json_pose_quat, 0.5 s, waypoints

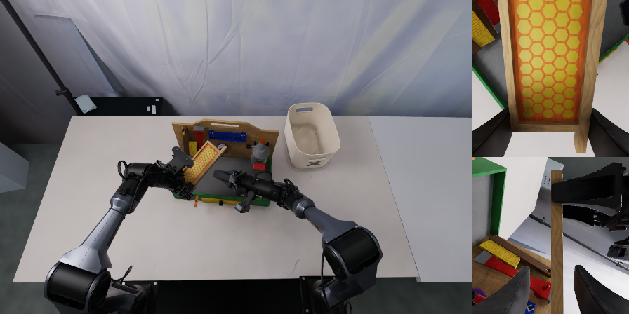R 339 26 229, 40 90 -18, -28 31 91, 40. L 331 144 203, 29 -30 -91, -72 -69 0, 67. Camera -7 -1 988, 48 -3 -88, -2 -100 2
{"right": {"position": [0.339, 0.026, 0.229], "rotation": [0.252, 0.010, 0.769, 0.587], "gripper": 0.040}, "left": {"position": [0.331, 0.144, 0.203], "rotation": [0.083, 0.898, -0.384, 0.198], "gripper": 0.067}}

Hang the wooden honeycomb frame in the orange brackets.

{"right": {"position": [0.355, 0.070, 0.226], "rotation": [0.253, 0.008, 0.768, 0.588], "gripper": 0.030}, "left": {"rotation": [0.083, 0.898, -0.383, 0.198], "gripper": 0.062}}
